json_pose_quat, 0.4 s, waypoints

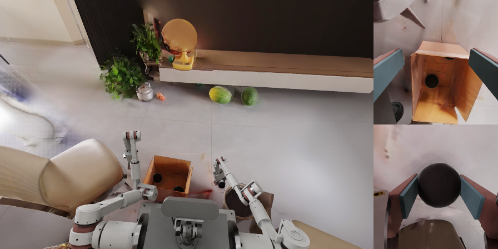R 537 -284 28, -12 -31 -94, 49 -84 21, 50. L 458 379 412, -1 3 -100, 100 2 0, 78. Camera -102 10 1478, 67 3 -74, 7 -100 3
{"right": {"position": [0.537, -0.284, 0.028], "rotation": [0.136, 0.955, 0.244, -0.095], "gripper": 0.050}, "left": {"position": [0.458, 0.379, 0.412], "rotation": [0.012, -0.700, -0.714, -0.009], "gripper": 0.078}}

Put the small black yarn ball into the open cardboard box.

{"right": {"position": [0.535, -0.277, 0.042], "rotation": [0.120, 0.959, 0.234, -0.103], "gripper": 0.008}, "left": {"position": [0.456, 0.378, 0.412]}}
